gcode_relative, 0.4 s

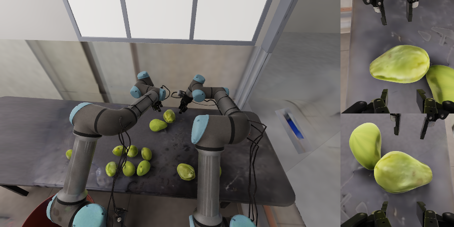R 764 -50 111, -2 36 -93, 100 6 0, 50. L 774 110 109, -5 -35 -93, -99 13 0, 50. Camera -102 -17 949, 70 4 -71, 6 -100 1

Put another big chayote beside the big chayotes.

T1 G91 G1 X1.5 Y1.8 Z-37.9 A-0.4 B-0.1 C0.1 S49.6
T2 G91 G1 X2.0 Y3.3 Z-38.4 A0.0 B0.0 C0.3 S50.2
